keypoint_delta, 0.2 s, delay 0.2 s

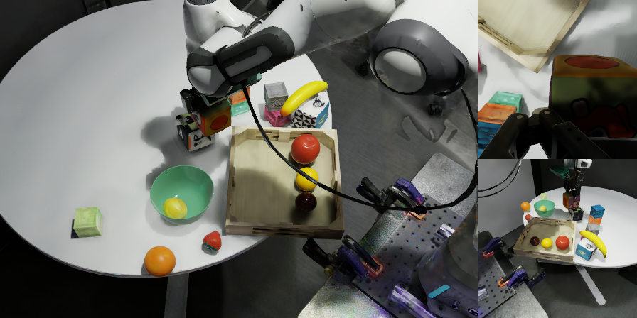R -69 935 783, -1 100 2, -84 0 -54, 69. Camera 1110, 0 83 56, 100 0 0

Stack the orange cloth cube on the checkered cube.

R454515543471501470534500519
